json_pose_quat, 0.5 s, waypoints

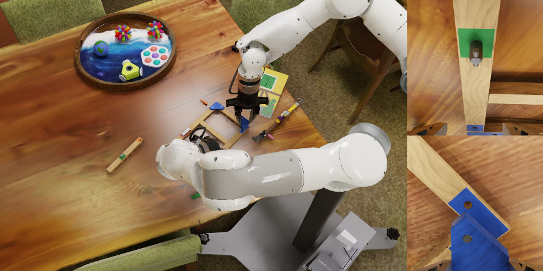R 386 60 59, -17 16 -97, -65 -76 -1, 30. L 375 197 64, 3 -71 -71, 100 5 0, 32. Camera -33 693 1204, 36 -36 -86, -71 -70 0
{"right": {"position": [0.386, 0.060, 0.059], "rotation": [0.044, -0.931, 0.346, 0.107], "gripper": 0.030}, "left": {"position": [0.375, 0.197, 0.064], "rotation": [0.276, 0.638, 0.669, -0.264], "gripper": 0.032}}

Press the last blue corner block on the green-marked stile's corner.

{"right": {"position": [0.387, 0.060, 0.055], "rotation": [0.045, -0.931, 0.347, 0.105], "gripper": 0.000}}
